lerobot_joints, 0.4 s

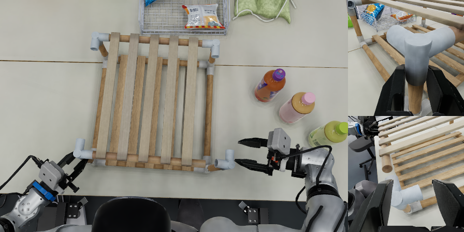R joints -55 -102 89 7 96 -26 83, 201 -210 176, 20 94 -28, 93 -27 -26, 45. L joints 25 95 -38 -17 -53 -62 -3, 199 178 121, 76 -62 -17, -64 -77 -2, 21. Camera 75 -54 947, 26 0 -96, 1 -100 0
{"right_j1.pos": -55.4, "right_j2.pos": -101.7, "right_j3.pos": 88.8, "right_j4.pos": 6.7, "right_j5.pos": 95.7, "right_j6.pos": -26.1, "right_j7.pos": 83.5, "right_grip.pos": 54, "left_j1.pos": 24.5, "left_j2.pos": 95.1, "left_j3.pos": -37.8, "left_j4.pos": -16.5, "left_j5.pos": -53.0, "left_j6.pos": -62.3, "left_j7.pos": -2.6, "left_grip.pos": 26}

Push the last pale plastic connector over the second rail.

{"right_j1.pos": -29.6, "right_j2.pos": -103.5, "right_j3.pos": 93.7, "right_j4.pos": -0.6, "right_j5.pos": 112.7, "right_j6.pos": -52.7, "right_j7.pos": 81.6, "right_grip.pos": 56, "left_j1.pos": 25.0, "left_j2.pos": 94.9, "left_j3.pos": -38.0, "left_j4.pos": -16.5, "left_j5.pos": -53.2, "left_j6.pos": -62.5, "left_j7.pos": -2.2, "left_grip.pos": 13}
